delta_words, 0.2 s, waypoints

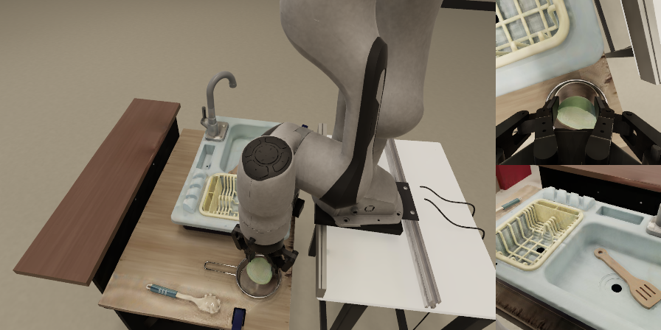R 39 633 335, 3 100 5, 88 0 -48, 46. Camera 688, 1 71 70, 100 -1 0

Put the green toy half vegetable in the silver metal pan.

R left 2 down 9 near 2 tipaway 0 open 11
